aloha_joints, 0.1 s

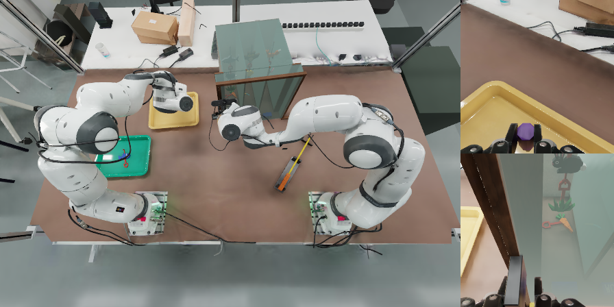R joints 31 31 30 -99 -79 134 103, 488 72 209, 69 12 -71, 15 -99 -3, 24. L joints -12 24 -8 -119 84 136 -129, 654 407 133, 60 49 -63, 64 -77 1, 17. Camera -33 28 1051, 32 1 -95, -1 -100 -2
[-0.215, 0.414, -0.143, -2.073, 1.470, 2.375, -2.252, 0.20, 0.548, 0.550, 0.532, -1.727, -1.381, 2.343, 1.797, 0.28]

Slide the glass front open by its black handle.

[-0.215, 0.414, -0.143, -2.073, 1.470, 2.375, -2.252, 0.00, 0.459, 0.395, 0.517, -1.928, -1.403, 2.419, 1.837, 0.27]
